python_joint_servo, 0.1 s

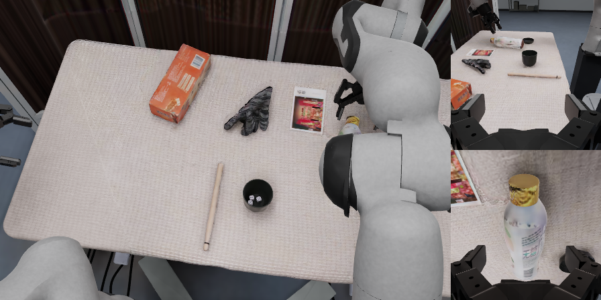R joints 17 47 -22 -77 18 91 -46, 596 -218 103, -50 5 -86, -11 -99 1, 85. L joints -55 -43 111 -118 -12 86 83, 305 500 244, 14 -93 -34, -99 -15 1, 85. Camera -3 -6 1059, 42 9 -90, 21 -98 0
right.servo_j([0.298, 0.827, -0.380, -1.348, 0.307, 1.582, -0.807])
right.gripper.move(0.085)
left.servo_j([-0.963, -0.747, 1.931, -2.067, -0.217, 1.500, 1.451])
left.gripper.move(0.085)

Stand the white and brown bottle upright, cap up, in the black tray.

right.servo_j([0.317, 0.812, -0.375, -1.451, 0.311, 1.669, -0.815])
